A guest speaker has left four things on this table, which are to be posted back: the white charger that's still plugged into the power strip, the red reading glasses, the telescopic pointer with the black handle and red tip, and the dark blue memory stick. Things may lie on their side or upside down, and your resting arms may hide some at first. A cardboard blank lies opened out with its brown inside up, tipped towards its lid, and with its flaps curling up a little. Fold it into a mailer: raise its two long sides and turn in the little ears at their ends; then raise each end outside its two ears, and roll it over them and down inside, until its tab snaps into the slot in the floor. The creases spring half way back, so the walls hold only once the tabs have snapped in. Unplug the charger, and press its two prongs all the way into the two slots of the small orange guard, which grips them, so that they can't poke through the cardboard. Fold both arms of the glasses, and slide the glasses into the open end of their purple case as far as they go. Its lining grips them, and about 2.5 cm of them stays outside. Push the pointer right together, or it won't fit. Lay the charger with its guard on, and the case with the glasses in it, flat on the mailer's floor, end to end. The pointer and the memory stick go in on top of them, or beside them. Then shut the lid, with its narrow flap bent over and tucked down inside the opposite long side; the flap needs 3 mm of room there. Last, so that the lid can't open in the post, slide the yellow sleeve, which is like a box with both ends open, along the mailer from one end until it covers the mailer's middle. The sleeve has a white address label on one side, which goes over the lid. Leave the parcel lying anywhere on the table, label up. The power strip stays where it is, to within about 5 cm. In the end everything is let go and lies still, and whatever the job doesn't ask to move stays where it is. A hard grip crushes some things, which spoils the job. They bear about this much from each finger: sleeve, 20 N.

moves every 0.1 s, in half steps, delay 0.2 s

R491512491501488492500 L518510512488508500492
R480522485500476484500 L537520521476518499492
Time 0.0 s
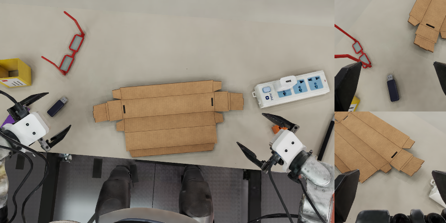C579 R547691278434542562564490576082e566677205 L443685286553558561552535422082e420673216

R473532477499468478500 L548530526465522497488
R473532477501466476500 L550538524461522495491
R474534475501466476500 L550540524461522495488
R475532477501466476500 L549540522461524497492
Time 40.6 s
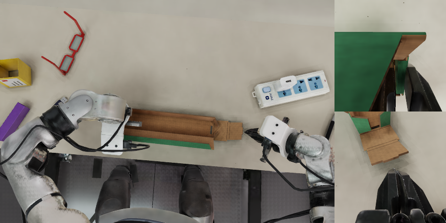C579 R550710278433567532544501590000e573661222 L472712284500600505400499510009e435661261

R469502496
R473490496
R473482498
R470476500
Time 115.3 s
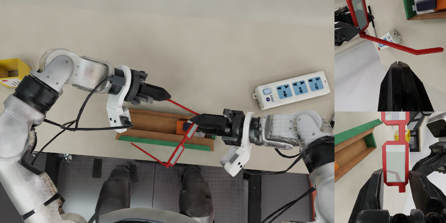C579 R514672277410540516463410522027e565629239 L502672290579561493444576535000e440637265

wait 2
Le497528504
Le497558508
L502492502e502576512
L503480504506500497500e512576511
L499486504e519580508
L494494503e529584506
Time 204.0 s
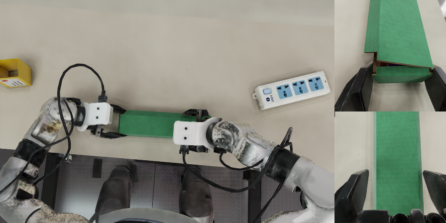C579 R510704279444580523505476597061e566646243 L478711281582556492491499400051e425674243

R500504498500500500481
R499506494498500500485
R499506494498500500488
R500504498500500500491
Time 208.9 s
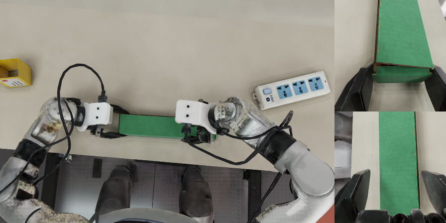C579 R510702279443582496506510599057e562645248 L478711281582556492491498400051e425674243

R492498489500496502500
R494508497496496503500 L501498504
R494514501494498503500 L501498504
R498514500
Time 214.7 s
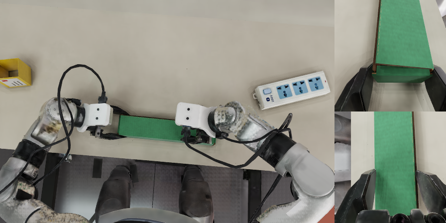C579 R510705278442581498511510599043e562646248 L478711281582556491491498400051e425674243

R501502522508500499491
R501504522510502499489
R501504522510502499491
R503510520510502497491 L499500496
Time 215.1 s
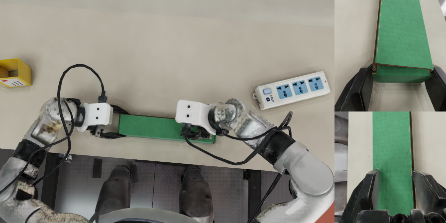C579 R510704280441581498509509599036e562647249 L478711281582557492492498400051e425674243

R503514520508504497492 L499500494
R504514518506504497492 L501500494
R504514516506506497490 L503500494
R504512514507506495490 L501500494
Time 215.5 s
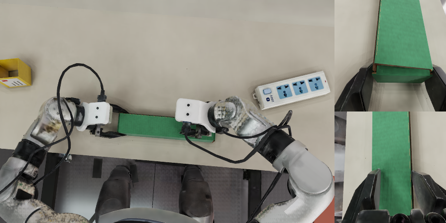C579 R510704281440580498507508599034e561647249 L477711282582557493493498400051e425674243

R504512514507506495490 L501500494
R504512514507506495490 L501500496
R504512516507506495490 L501500496
R504512514507506495490 L501500496
R504512514507506495490 L501500496
R504512514507506495490 L501500496
R504512514507506495490 L501500496
R504514514507506495490
R504512516507506495490
R506512515507506495490
R504512514507506495490
R504512514507504495514
R504512514507504495500
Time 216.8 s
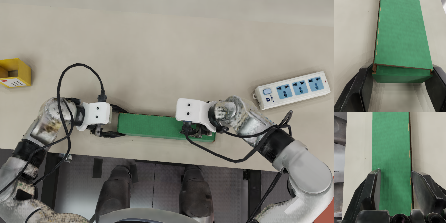C579 R510704281440580498507508599033e561647249 L477711282582557493493498400051e425674243

R503510510505502495509
R504508503
R504512503
R505516505
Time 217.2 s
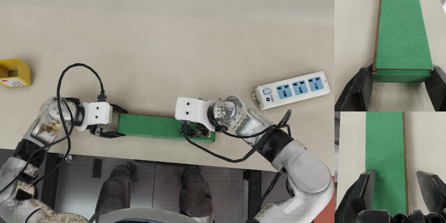C579 R510705282441581501508505600046e561648249 L477711282582557493493498400051e425674243

R505514505
R505514505
R506514503
R504514503
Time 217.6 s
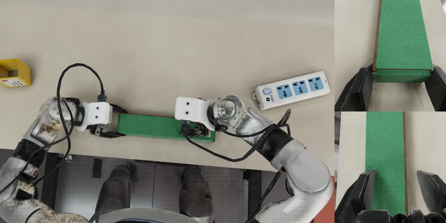C579 R509705283441580500507505600047e561648250 L477711282582557493493498400051e425674243

R504514503
R507514505
R507514505
R506514503
R504514503
R504514503
R507514505
R506514503
R506514503
R504500503
R507486505
R504488503
R503490504
R503492510 L497500506
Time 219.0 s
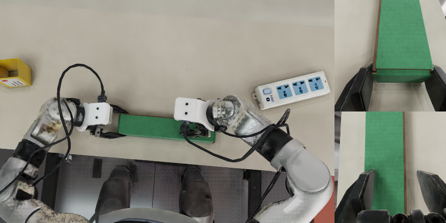C579 R510705282442582500507505600047e561647250 L478711281582556492491498400051e425674243

R504492512 L497500506
R502492512 L497500506
R502492512 L497500506
R501492510 L499500506
R501492508 L499500506
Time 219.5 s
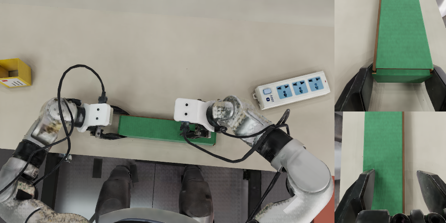C579 R510705281443582499507506600047e561647250 L478711280582556491491498400051e425674242

R499492506 L499500504
R497494504 L499500504
R496494503 L499500504
R498496502 L499500504
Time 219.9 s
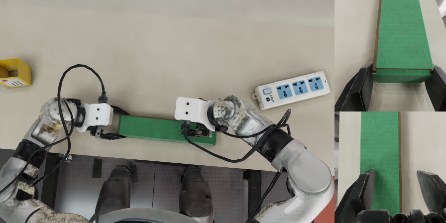C579 R510705282444583501509505600047e561647250 L478711280582556491491498400051e425674243

R496496501 L499500504
R498496500
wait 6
R500500500500500502526 L498500500500500502518
R500500500500500502526 L498500500500500502518
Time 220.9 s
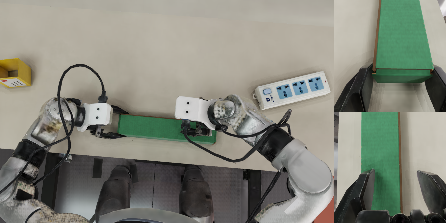C579 R510704283443582501509504600047e561646249 L478711281582556491491498400051e425674243

R500502500498500500514 L500500498500502500512
hold
hold
hold
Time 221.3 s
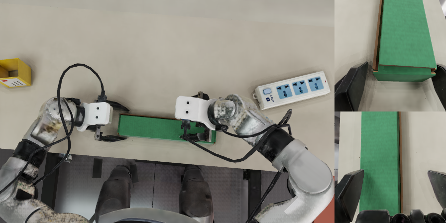C579 R510703283442582501508504600072e561646249 L477711281582557492492498400067e425674243

hold
R501498490 L488474500
R504494481 L474446501
R505490475 L468426502
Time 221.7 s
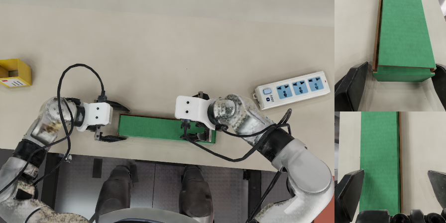C579 R510704283443582501509505600072e561646249 L477711281582557492491498400067e425673243

R511492480503500506500 L464448505509508507500
R516494484506500513500 L459472508518516516500
R517500488506500517500 L453488512528520525500
R515502490507498519500 L446496517530520528500
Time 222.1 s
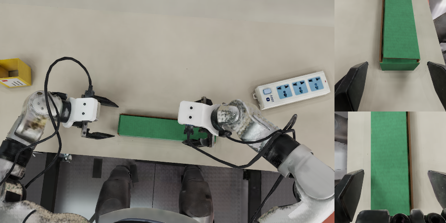C579 R512703279441581501510506599072e564646247 L471702282580560491488501401067e422668242

R513508494509496519500 L446498517530522528500
R512514498509498519500 L446496519530522528500
R510516503508498517500 L444496518530522528500e493466505
R511518505508500517500 L444496518530520528500e493464505
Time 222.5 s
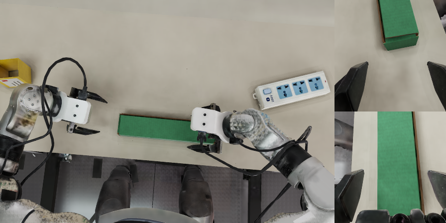C579 R515704277432573503510505599072e567648242 L463701284568573492473515405067e421664243

R505522505508500511500 L444500516528520529500
R496528503505498505500 L447502513528522527500
R494530503 L444498516530522528505
R496534501 L444496518530520528505
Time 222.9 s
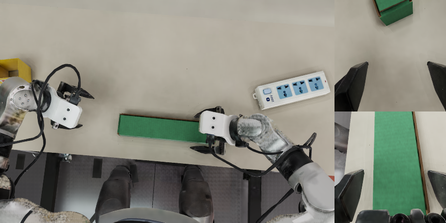C579 R517708277426567506511504599072e568653240 L455700287556583497459525412067e420659244

R500524500 L444494520530520528500
R502512498 L444492520530520528500
R503506496 L442492520532520528500e495474495
R501504496 L444492520532522528500e495474495
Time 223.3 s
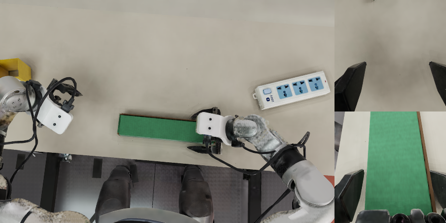C579 R515713278425566506510502599072e566656242 L446700289541591505442531425072e419657244

R501504496500498500467 L444496518530522528505
R501504496500498498467 L445500513528522529505
R501502496500498500480 L442494516528520529500
R499502496500500500489 L442492516528520529500
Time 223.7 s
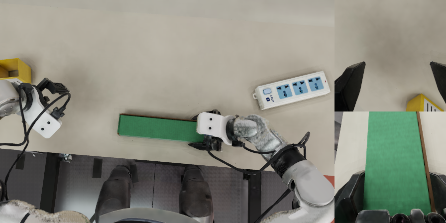C579 R515713278426567506510502599055e566656242 L436699293526594520425533442075e419653243

R499502496500500500489 L442492518530520528500
R499502496500500500489 L440494516530520530500
L444490518530522530505
L446488521532522530505
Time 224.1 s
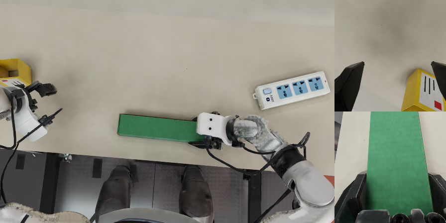C579 R515713278426566507510501599051e567656241 L426699295514593534414528458076e418651241

L445486524532522530500
L445484524534522530500
L449482525532520528500
L457480524529518524500
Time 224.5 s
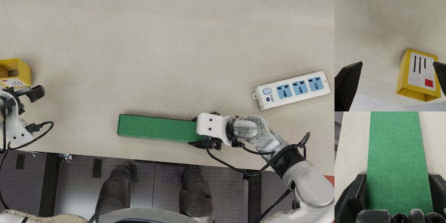C579 R515713278425566507510501600051e567656241 L417699297505588547405519475081e416648237

L467480527527516519500
L476482517518510514500
L480484515516508512500
L477486511513506510500
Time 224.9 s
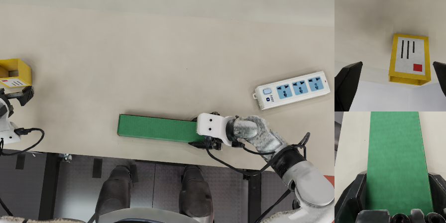C579 R515713278425566507510501600051e567656241 L410699300501581559401511487081e416645233

L477488511514506512500
L478486513514508512500
L477488511512508513500
L477488511512508513500
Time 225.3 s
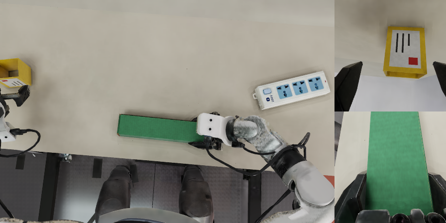C579 R515713278425566507510501600051e567656241 L408698301500577564401506492081e415645232

L478492505507502509500
L482492504505500505500
L488494504
L488494502
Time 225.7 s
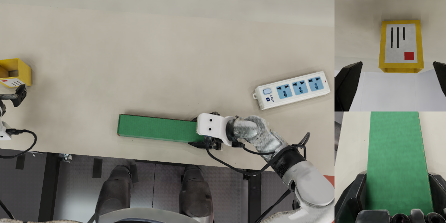C579 R515713278425566507510501600051e567656241 L406697303499573568400503496081e415644232

L488500498
L488500498
L490498499
L494500499
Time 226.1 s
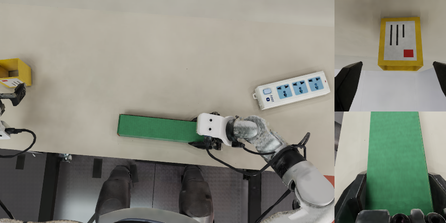C579 R515713278425566507510501600051e567656241 L405697303499573569400502496081e415644232

hold
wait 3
L500510516500496502500
L500516530500492502500
L496526533498492502500
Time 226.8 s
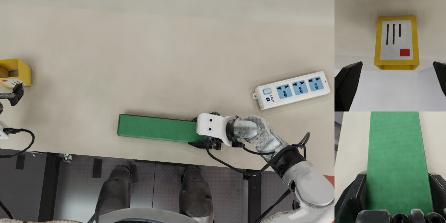C579 R515713278425566507510501600051e567656241 L405696304498572569400502496081e415645232

L489532506493494505500
L490526503495494505500
L495520509496494503500
L500516514
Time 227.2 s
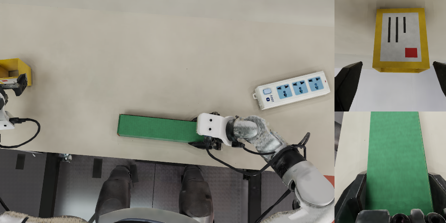C579 R515713278425566507510501600051e567656241 L405699309495571570400501493081e416652236

L497518510
L499516510498498502500
L502514512500496502500
L502514512
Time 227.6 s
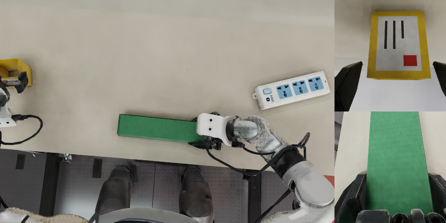C579 R515713278425566507510501600051e567656241 L404701311493572569401500490081e417654238

L501508510
L503504508
L506502503
L509500505e501492504
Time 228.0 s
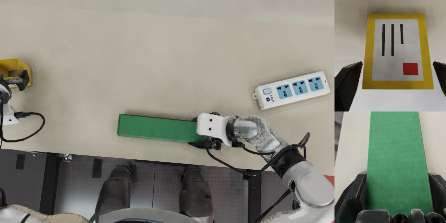C579 R515713278425566507510501600051e567656241 L403703312490572569401499487081e418656240

L509498505e501492504
L508500503499502496495
L506500501500500498495
L504498501500500498490
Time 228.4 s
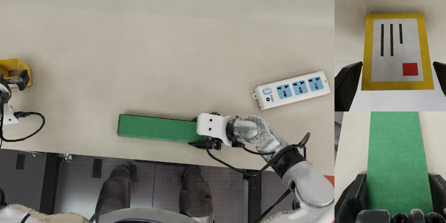C579 R515713278425566507510501600051e567656241 L403704313490572569401498488081e418656241

L504498501502500500490
L502498502502500500490
L502498502502500500490
L498498500500500500490
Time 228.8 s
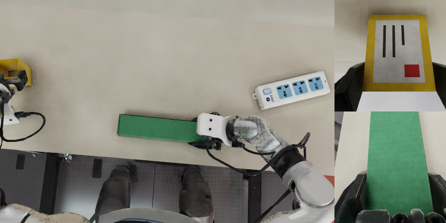C579 R515713278425566507510501600051e567656241 L404704313491572569401499488067e418656241

L498500500500500500493
L498500500500500500495
L498500500500500500495
L500500500500500500495
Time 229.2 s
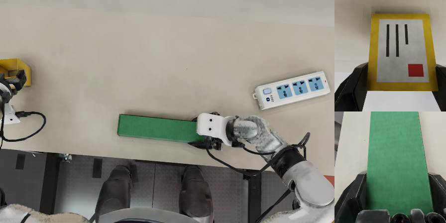C579 R515713278425566507510501600051e567656241 L404704313491572569401499488060e418655240

L498500500500500502505
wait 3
L500472500
L500444500
R510478501 L525454489490490489500
R518456500 L548478481483480478500
R536448501 L563498473476476471500
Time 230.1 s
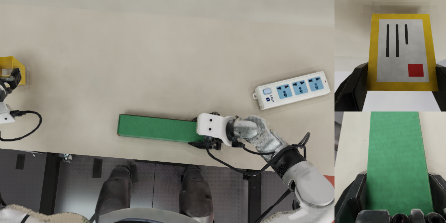C579 R516713277426567506510502600051e567656241 L403698312489572569401498486060e417653240

R544446510507498505490 L565496473476474471500
R547446516509496509490 L569500473476474469500
R551446519512496511490 L569500473476474469500
R531456520511498509490 L569498473476474469500
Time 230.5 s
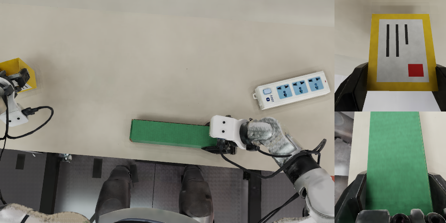C579 R524709274428570502509506599051e570652237 L411697308489582557405508470060e418652241

R509466521511500509490 L569496473476474469500
R493472521511500509490 L569494475477474467500
R493472523513502508490 L569496475477472467500
R493474523513502506490 L569498473476472469500
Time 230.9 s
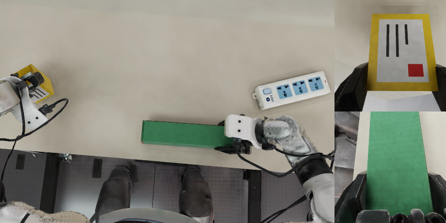C579 R530707274428569500507507600051e571651235 L421696303493590542414516452060e418653243

R491474521511502507490 L571498472476474469500
R494480519509502505490 L569498471476474469500
R496486513506500503490 L569498473476474469500
R499492506 L569498471474472469500
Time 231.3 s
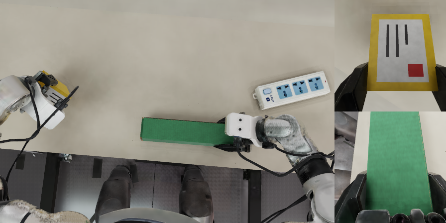C579 R530705275426568502507505600051e571651235 L430696299500595530426521436060e419655243

R501496504 L567498471474472469500e501488506
L567496471476472469500e501482504
L566500469474472469500
L570504468472474469500
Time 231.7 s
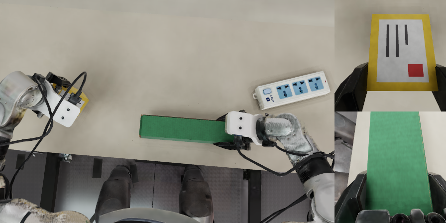C579 R530703276425567504507502600051e571650236 L442695294514598516444521420060e419655244

L567496471474472469500
L566496469474472471500e503492504
L566494469476472471500e501490504
L563498471476476473500
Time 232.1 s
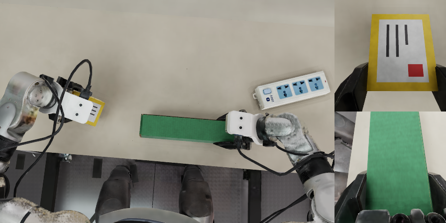C579 R530703277425567504507502600051e571650236 L452695289528596505464515408060e420655245

L555500472478480475500
L546498480483484478500
L531496488490490485500
L529494490492492487500e501494504
